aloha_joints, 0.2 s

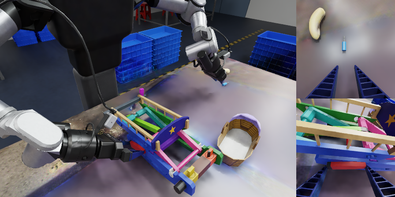R joints -49 -63 72 -81 24 -37 -43, 388 -105 42, 15 87 -48, 94 3 34, 86. L joints -39 72 -54 -104 37 95 -43, 338 490 53, 10 67 -74, 99 -12 2, 38. Camera 720 -321 550, -61 51 -60, 64 77 0
[-0.681, 1.252, -0.948, -1.821, 0.645, 1.650, -0.742, 0.36, -0.848, -1.094, 1.258, -1.419, 0.415, -0.651, -0.748, 0.83]

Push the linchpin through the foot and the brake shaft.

[-0.680, 1.251, -0.969, -1.770, 0.619, 1.643, -0.720, 0.36, -0.848, -1.094, 1.258, -1.419, 0.415, -0.651, -0.748, 0.43]
